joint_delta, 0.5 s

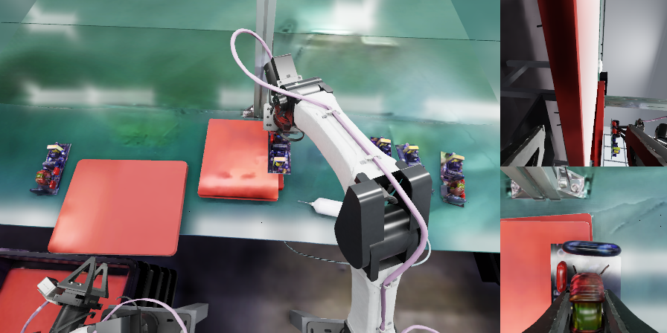R joints 21 127 112 -51 8 19, 500 -61 126, 42 1 -91, 1 -100 -1, 22. L joints 104 137 40 -62 68 70, 123 380 26, 98 -12 -14, 13 -1 99, 56. Camera 91 0 696, 44 2 -90, 5 -100 0

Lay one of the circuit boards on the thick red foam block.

R574588643428534579485 L500500500500500499499
